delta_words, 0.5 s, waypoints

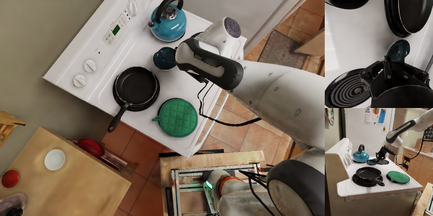R 81 685 392, -38 90 18, -81 -43 40, 7. Camera 749, 1 97 22, 100 -1 0

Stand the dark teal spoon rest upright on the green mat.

R right 59 up 12 near 212 ccw 36 close 7
